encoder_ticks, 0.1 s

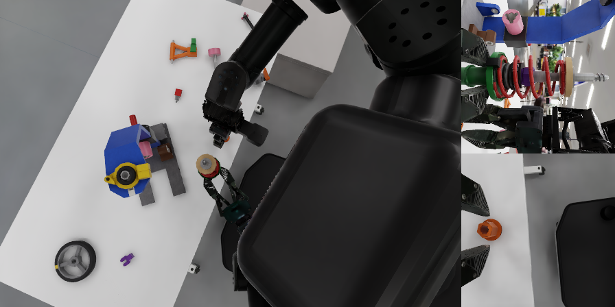R joints -51 -52 98 -104 52 -16 56, 265 -187 28, 0 1 -100, 8 100 1, 41. L joints 4 15 -64 -51 -2 -58 31, 254 -56 111, 82 -57 1, -57 -82 2, 26. Camera 161 16 958, 7 -16 -98, -93 -38 0
1465,1457,3167,866,2639,1870,2685,41,2093,2220,1321,1468,2030,1391,2404,26

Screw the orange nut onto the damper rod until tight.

1469,1466,3171,881,2644,1869,2677,41,2093,2220,1321,1468,2030,1391,2404,0
